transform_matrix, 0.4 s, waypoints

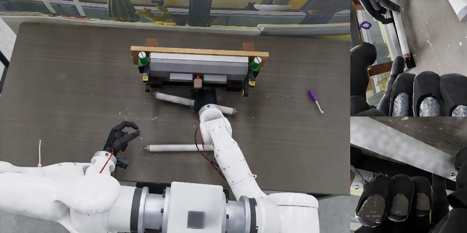R 462 -6 47, 7 50 -86, -99 14 0, 20, tips 8 -139 202, 7 -165 193, 2 -128 109, 15 -127 98, 24 -125 89. L 295 196 142, 50 -86 9, 65 30 -70, 30, tips -16 139 192, -8 173 187, -18 123 105, -6 123 92, 0 126 80. Camera -41 48 1253, 34 1 -94, 7 -100 1
right matrix: -0.117 -0.991 0.072 0.462 -0.855 0.137 0.500 -0.006 -0.505 -0.003 -0.863 0.047; gripper: 0.020; thumb: 0.008 -0.139 0.202; index: 0.007 -0.165 0.193; middle: 0.002 -0.128 0.109; ring: 0.015 -0.127 0.098; little: 0.024 -0.125 0.089
left matrix: -0.575 0.647 0.501 0.295 -0.412 0.300 -0.861 0.196 -0.707 -0.701 0.094 0.142; gripper: 0.030; thumb: -0.016 0.139 0.192; index: -0.008 0.173 0.187; middle: -0.018 0.123 0.105; ring: -0.006 0.123 0.092; little: 0.000 0.126 0.080

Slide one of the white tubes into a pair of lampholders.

right matrix: -0.273 -0.942 -0.195 0.388 -0.810 0.115 0.575 -0.039 -0.520 0.315 -0.794 0.088; gripper: 0.000
left matrix: -0.638 0.389 0.665 0.314 -0.587 0.314 -0.746 0.125 -0.499 -0.866 0.028 0.190; gripper: 0.037; thumb: -0.018 0.137 0.193; index: -0.009 0.175 0.188; ring: -0.006 0.123 0.093
